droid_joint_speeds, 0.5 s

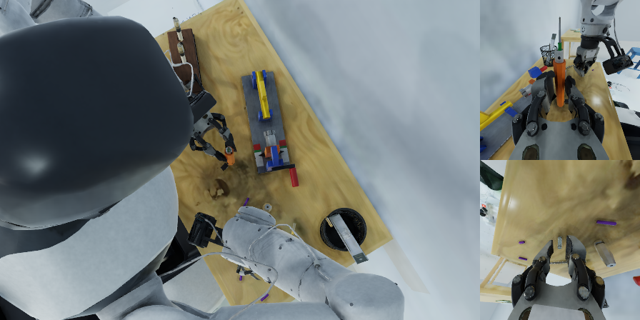R joints 8 -63 -62 -120 -55 -10 42, 189 -178 21, 0 0 -100, 77 64 0, 23. L joints 67 -48 -13 -86 71 -11 42, 243 2 121, 26 -97 0, -97 -26 -1, 18. Camera 155 -197 1359, 8 14 -99, 86 -51 0

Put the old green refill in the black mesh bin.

[0.59, 0.12, 0.31, -0.40, 0.57, -0.31, 0.21, 0.80, 0.00, 0.00, 0.00, 0.00, 0.00, 0.00, 0.00, 1.00]
